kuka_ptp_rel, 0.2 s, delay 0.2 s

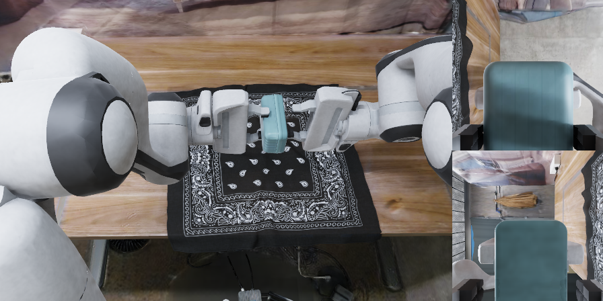R joints 15 23 -20 -130 90 81 -17, 485 -78 225, -1 100 0, 0 0 -100, 78. L joints 17 23 -24 -131 -91 100 108, 482 -8 223, 0 -100 1, -1 1 100, 73. Camera 2 86 881, 53 -1 -85, -2 -100 0

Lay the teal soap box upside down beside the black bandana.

R: PTP_REL {A1 0.02, A2 -0.07, A3 0.66, A4 -0.02, A5 0.43, A6 0.55, A7 0.02}
L: GRIP(65.3)
